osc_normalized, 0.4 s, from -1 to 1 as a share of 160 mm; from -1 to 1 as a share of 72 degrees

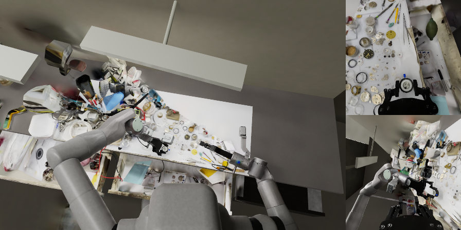R 351 -119 179, 47 88 1, 23 -11 -97, 26. L 380 61 39, -20 -53 -82, -93 36 0, 33. Camera 44 35 1190, 41 -2 -91, -4 -100 0

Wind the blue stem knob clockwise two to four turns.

[-0.001, 0.001, 0.002, 0.000, 0.000, 0.000, 0.25, -0.003, 0.000, -0.054, 0.000, 0.000, 0.000, 0.36]
